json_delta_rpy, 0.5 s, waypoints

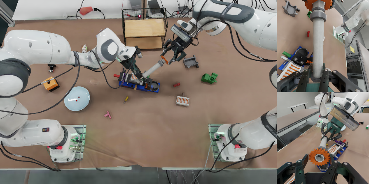R 411 -111 288, -51 66 -56, 83 54 -13, 63. L 331 21 209, -40 -58 -71, -78 -19 59, 28. Camera -57 34 1055, 33 2 -94, -1 -100 -2

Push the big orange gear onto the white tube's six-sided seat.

{"right": {"position": {"x": 0.1, "y": 3.7, "z": -8.3}, "rotation": {"roll": -3.6, "pitch": -4.0, "yaw": -2.7}, "grip": 0.27}, "left": {"position": {"x": -0.4, "y": -0.3, "z": 0.0}, "rotation": {"roll": 0.0, "pitch": 0.0, "yaw": -0.1}, "grip": 0.00}}
